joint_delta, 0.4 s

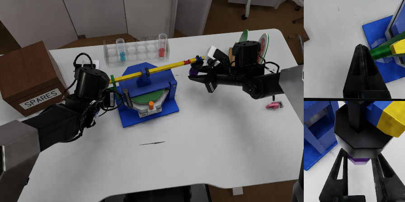R joints 8 130 -64 -25 41 -28, 469 -162 93, 49 72 -50, 83 -56 0, 29. L joints -30 115 -65 -1 15 -16, 419 141 132, 69 -9 -71, -14 -99 -1, 0. Camera 72 32 721, 45 -6 -89, -13 -99 0

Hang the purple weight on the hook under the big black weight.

R500501503494500499512
